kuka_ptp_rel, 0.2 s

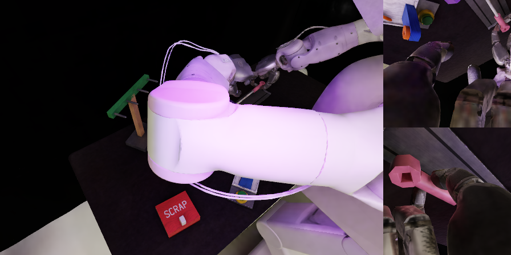R joints 96 -52 -31 87 -98 8 -12, 502 -237 57, 1 -3 -100, -100 -4 -1, 13, tips -52 -84 193, -47 -102 192, -28 -77 100, -9 -79 93, 10 -87 83. L joints 101 -45 -22 98 -125 -25 23, 419 11 230, 25 -42 -87, 13 -88 46, 29, tips -50 77 197, -48 114 196, -23 75 103, -3 77 97, 16 85 87. Camera 59 525 703, 52 -42 -75, -63 -78 -1

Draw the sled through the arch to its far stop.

R: GRIP(0.0)
L: PTP_REL {A1 -2.92, A2 1.11, A3 2.10, A4 -0.78, A5 6.10, A6 3.80, A7 -5.86}
L: GRIP(31.8)
